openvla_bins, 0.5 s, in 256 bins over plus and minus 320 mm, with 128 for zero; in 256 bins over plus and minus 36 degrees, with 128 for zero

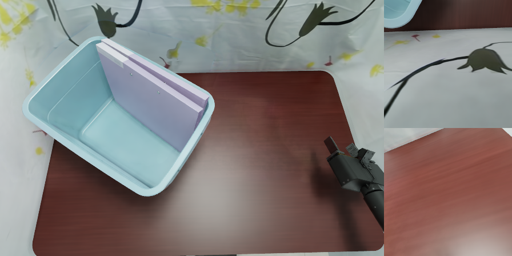R 432 51 642, -2 -70 72, 93 24 26, 80. L -393 -45 329, -3 41 91, 2 91 -41, 80. Camera 693, 2 -39 -92

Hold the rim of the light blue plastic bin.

128 128 128 128 128 128 255 137 130 148 128 148 171 255
